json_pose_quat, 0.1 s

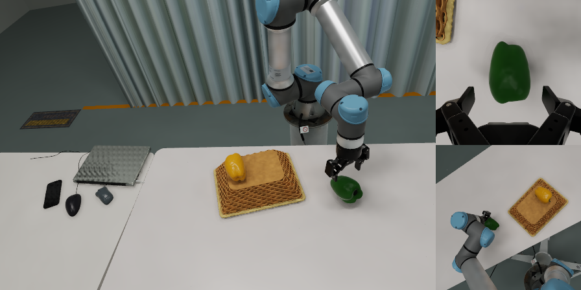R 374 347 126, 0 0 -100, -88 47 0, 88. Camera 1063 597 1039, -44 -56 -70, -63 75 -20
{"arm": {"position": [0.374, 0.347, 0.126], "rotation": [0.000, 0.515, -0.857, -0.002], "gripper": 0.088}}

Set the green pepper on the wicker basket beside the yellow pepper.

{"arm": {"position": [0.371, 0.350, 0.122], "rotation": [0.001, 0.515, -0.857, -0.002], "gripper": 0.089}}
